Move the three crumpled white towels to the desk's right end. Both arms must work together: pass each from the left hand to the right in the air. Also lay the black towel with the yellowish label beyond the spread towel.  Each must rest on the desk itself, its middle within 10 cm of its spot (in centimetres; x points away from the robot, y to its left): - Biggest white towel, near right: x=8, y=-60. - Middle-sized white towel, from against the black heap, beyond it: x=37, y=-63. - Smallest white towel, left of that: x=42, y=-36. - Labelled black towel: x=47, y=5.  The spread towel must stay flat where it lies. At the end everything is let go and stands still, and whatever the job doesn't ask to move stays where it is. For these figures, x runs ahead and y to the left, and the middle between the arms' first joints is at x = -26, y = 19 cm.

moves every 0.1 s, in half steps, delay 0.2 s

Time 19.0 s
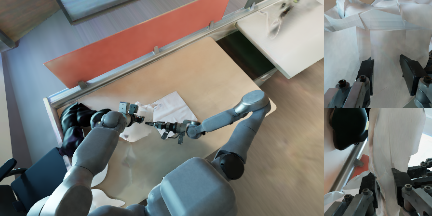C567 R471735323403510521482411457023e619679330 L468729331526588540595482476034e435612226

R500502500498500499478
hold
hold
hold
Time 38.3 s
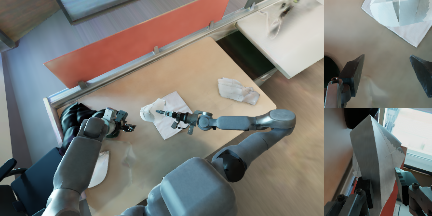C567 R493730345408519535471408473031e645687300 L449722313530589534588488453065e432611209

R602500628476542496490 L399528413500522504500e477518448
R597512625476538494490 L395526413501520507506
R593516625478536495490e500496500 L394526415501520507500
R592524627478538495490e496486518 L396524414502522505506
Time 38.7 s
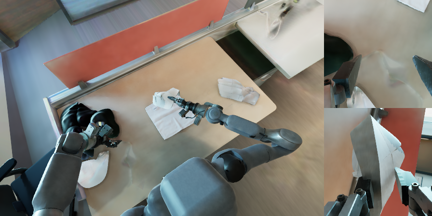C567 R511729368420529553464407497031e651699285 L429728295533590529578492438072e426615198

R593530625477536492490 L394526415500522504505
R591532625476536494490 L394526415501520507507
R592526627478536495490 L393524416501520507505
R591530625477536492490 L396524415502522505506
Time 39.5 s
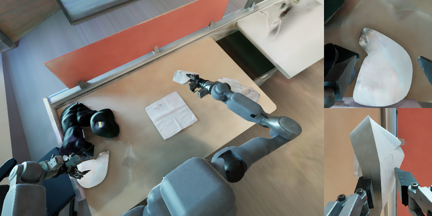C567 R543737413453553571468415542030e647689299 L392737262534592519552498415084e415627184

R559586573492512494490 L459512468501506503500
R547616541494506495490 L479506484e502494510
R539626526495504496490 L493502492e505488513
R526626512495502496490 L496500498
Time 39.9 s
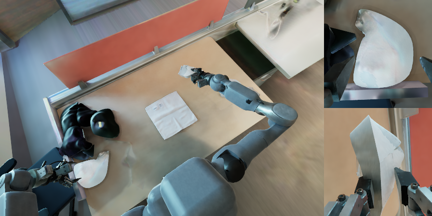C567 R553749430464559572473420553030e639678311 L383740254534592518546500411087e413631182

R527622508496502494490
R521596503496500494490
R520574500494502495490
R517554501
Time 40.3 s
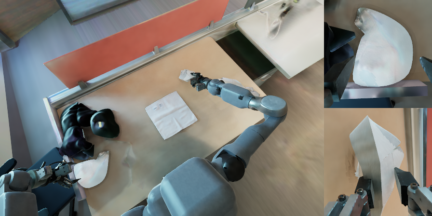C567 R555768434464560572473420553030e632675319 L382740254534593517546500411087e413630183

R516552494e488512512
R517540492e496512505
R517528492
R518520495
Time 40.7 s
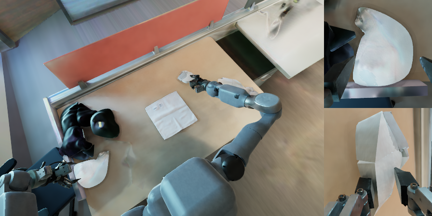C567 R555776435465560571473420554030e628676322 L382740254533593517547500411087e413630183

R517518497
R518518495
R518518495
R515516496
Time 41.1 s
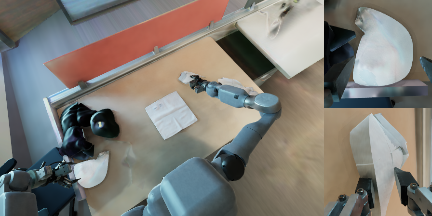C567 R555776435465561571473420554029e628677322 L382740254533593517547500412087e413630183

R512512497
R508508497
R503504497
hold
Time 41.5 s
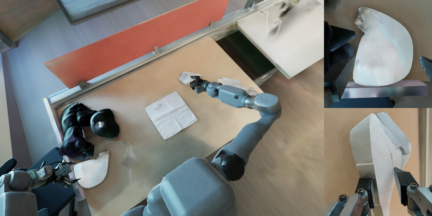C567 R557778434466562571472421555029e628677322 L382740254533593517547500412087e413630183

hold
hold
hold
hold
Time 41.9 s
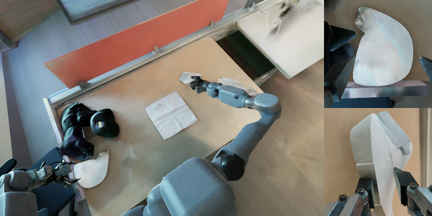C567 R557778434466562571472422555029e628677322 L382740254533593517547500412087e413630183

hold
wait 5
R500498500502498501540 L505526494499500508490
R500498500502498501540 L512550488496502518490
R501496498500500500540 L533580480496504524473
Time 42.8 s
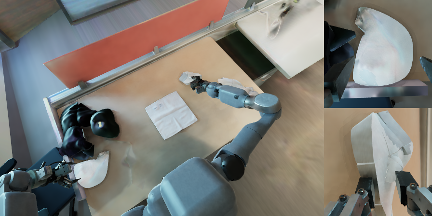C567 R557778434466562571472422555030e628677322 L382741254532593518547501412086e414629183

R497488501502500501537 L541600477497504531478
R507484485504500502523 L546602475495504526473
R517486468504500502514 L545592479495506520484
R522488455 L530576487496504509491
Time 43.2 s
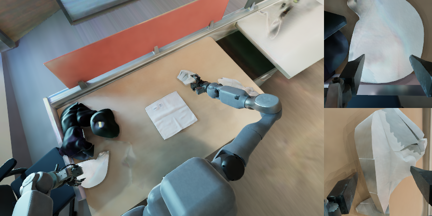C567 R558779432466562571472422556084e631678320 L384759250509598515545510411056e416627183

R521484453 L525566494
R524470447 L511546500
R526458442 L506530501
R521454453 L501520503
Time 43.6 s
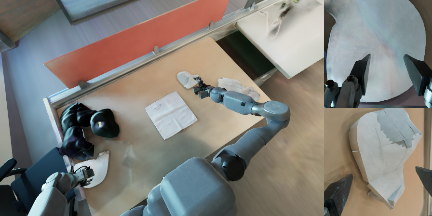C567 R564778421467563570470423556088e640682309 L388772249505599513543510410047e413629186

R514456465504500506500 L501520503
R507468485 L503524499
R499480502 L504526495
R496486509 L507520494
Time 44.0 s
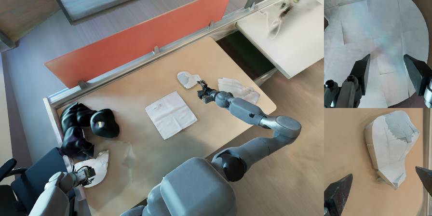C567 R568774412466563570472422556088e648688296 L387775250504599514543511410047e411631187

R497488507 L508512493
R497488507 L508510493
R497488507 L509510491
R498492505 L510510492
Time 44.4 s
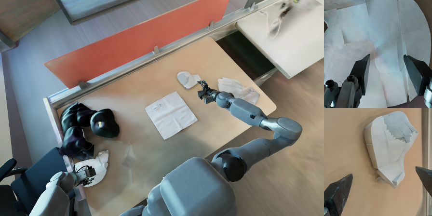C567 R568773412466563570472422556088e649689294 L387777250504599514543511410047e410633187

R498496504 L510508492
L510508492
L510508492
L510508492
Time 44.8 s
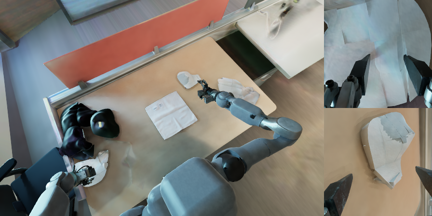C567 R568771413465562571472421555088e649689294 L387777250504599514543511410047e410633187

L510508492
L510508492
L510508492
L510508492
L510510492499500497460
L510512492499500497460
L513514486497500497463
L515510487497500497469
L513508486497500497469
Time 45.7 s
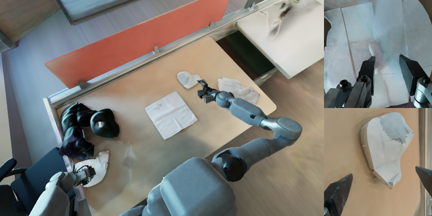C567 R568771413465562571472421555088e649689295 L386777251503599515543512410032e410633187

L513508486497500497469
L512508488
L512508488
L512508488
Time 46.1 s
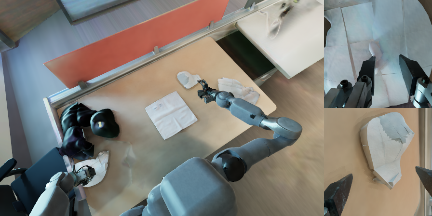C567 R568771413465562571472421555088e649689295 L387777250504599515543512410031e410632187

L512508488
L512508488
L512508488
L512508488
L512508488
L512508488
L512508488
L512508488
L512508488
L512508488
L512508488
L512508488
L512508488
L512508488
L512506488
L511504490
L511502490
L511500490
L510500492
L509498495
L508496497
L507496499
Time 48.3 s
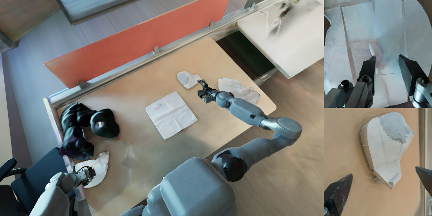C567 R568771413465562571472421555088e649689295 L387776249504599514543510410031e410632187

L506496501
L504498500
L504500500
L504500500
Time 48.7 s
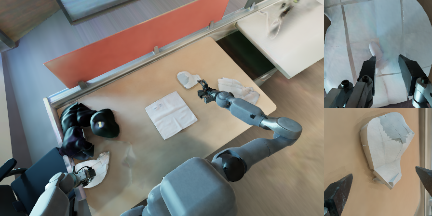C567 R568771413465562571472421555088e649689295 L388776249505599513543510410031e411632187

L504500500
L504500500
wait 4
R494478493503496499500 L514482493
R486456487506490501500 L528466486
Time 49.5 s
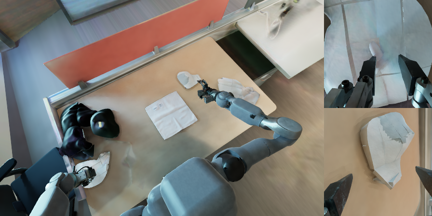C567 R568771413465562571472421555088e649689294 L388776249505599513543510410030e411631186

R471422478513482506500 L543454487501496498490
R467404472516478507500 L555454485502490496490
R454396455517474510500 L572446491501484492490
R444398439520470509500 L586440495502480490490
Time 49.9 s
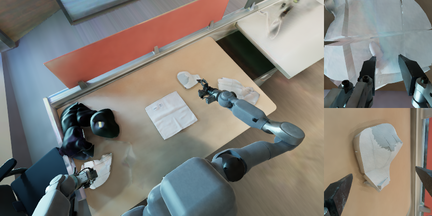C567 R564762409458557570468418548088e651693287 L394769247506599514545510411030e417626182

R430424418522468510500 L584436527503480488490
R423450404522466510500 L581438554503478488490
R420474391518468508500 L572436583505478489490
R420484391516470507500 L571438596503478488490
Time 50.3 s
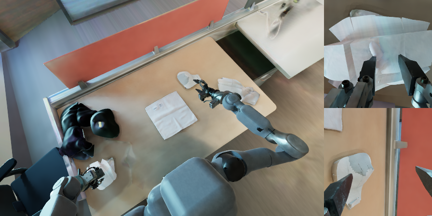C567 R552744396440544567465410527088e654698275 L411757249512598517560507420030e426619178

R416492385516470507500 L567438603503478488490
R418494386516470507500 L567438605505478489490
R418494386515468507500 L566442607504478491490
R417492388515468505500 L566446607502478490490
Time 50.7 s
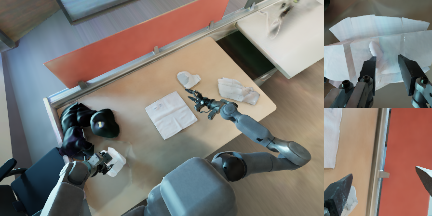C567 R536739376425531558466406506088e655700267 L426745268518596522574501433030e428616182

R417490388517470506500 L567454609503478488490
R416490385516470507500 L565460613505478489490
R418492386515468507500 L567472614505476489490e534472594
R419492389515468507500 L568478616505476489490e545470604
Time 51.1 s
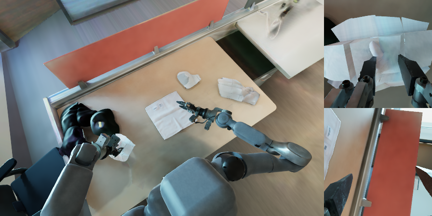C567 R518736351411519542472405484088e655698268 L443733292523593529586494449030e430612197

R431492405513474506500 L566486616502478490490
R440492418511478505500 L568488616502478490490
R457494441509484504500 L562490605502480490490
R468496455505488502500 L555492593504482491490
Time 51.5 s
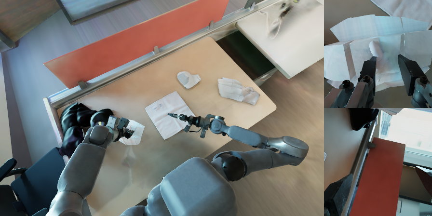C567 R505735335405512528479406471088e655696274 L456730313526590535592488464029e436609213

R485498476502494501500 L538494572502486495490
R492498488 L529496553502492496490
R497498497e499494506 L514496528
R497498497 L502498510e489506504
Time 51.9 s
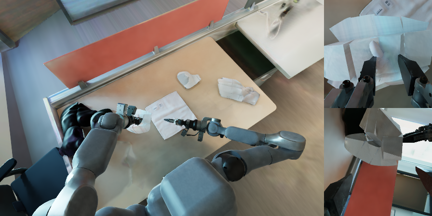C567 R500734328403510523483407467088e654694280 L467728330527588539595482475029e440609226

L498500504e487506499
hold
hold
hold
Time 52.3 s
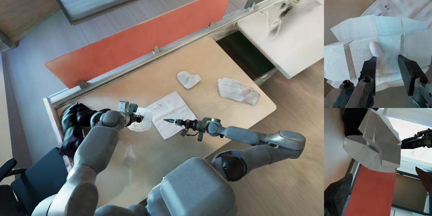C567 R500734328403510522483407467088e653694281 L467728331527588540595482476029e440610227

hold
hold
hold
hold
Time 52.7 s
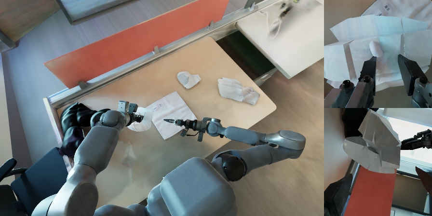C567 R500734327403510522483407467088e652693285 L467728332527588540595482476029e440610228

R480500504
R460500506
R438502507
R423506509
R421510506502496495500
R425518501503494493500e378426634
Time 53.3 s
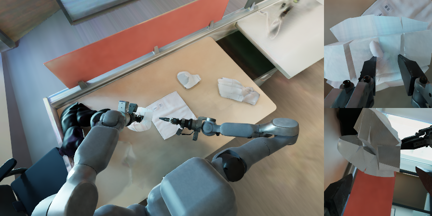C567 R489732331403508525484406468088e643685303 L467728332527588540595482476029e440610228

R440514501502494496460
R452510505501496498460
R473506505501500498460
R490502502502500501460 L500500500500500500487
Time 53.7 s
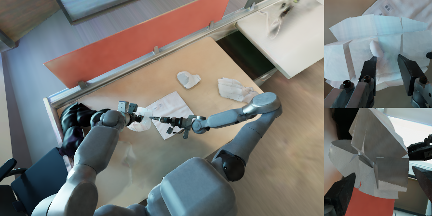C567 R477735332403511522482407467061e625673324 L467728332527588540595482476013e440610228

R499504502500500500460e506512496 L500500500
R501504503500500500463e509512495
R502502505500500500478
R500502504501500498493
